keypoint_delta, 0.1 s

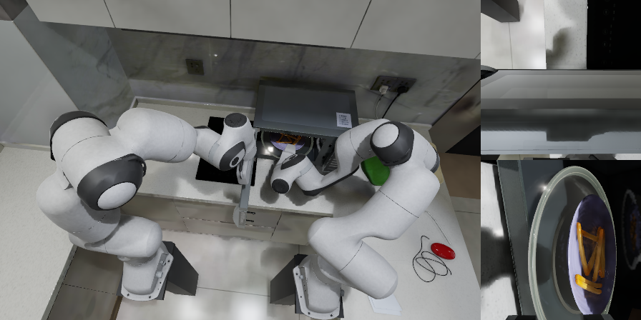R 243 1083 652, 25 59 77, 20 -81 55, 25. L 51 894 510, 19 98 -2, 15 -1 99, 0. Camera 1225, 2 86 52, 100 -2 0

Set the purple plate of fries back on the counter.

R491507511500505497501498503 L493500501501500501501500501
